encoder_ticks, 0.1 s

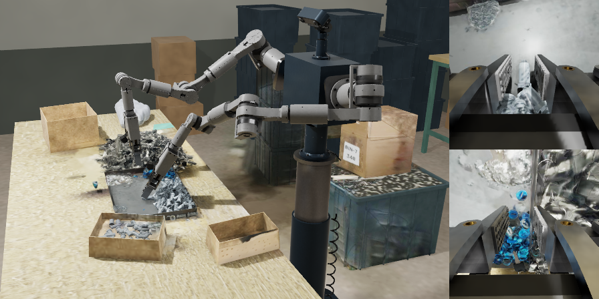R joints -35 85 109 -54 7 113 1, 589 -308 75, -9 0 -100, 0 -100 0, 28. L joints -7 106 19 -46 -80 48 -75, 604 -77 35, 51 -14 -85, -28 -96 -1, 27. Camera 942 1674 845, -32 -88 -34, -94 35 0
1645,3020,3287,1430,2127,3337,2062,28,1970,3251,2264,1524,1135,2596,1191,27

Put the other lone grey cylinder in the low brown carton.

1645,3020,3287,1430,2127,3337,2062,28,1974,3255,2265,1531,1135,2594,1193,27
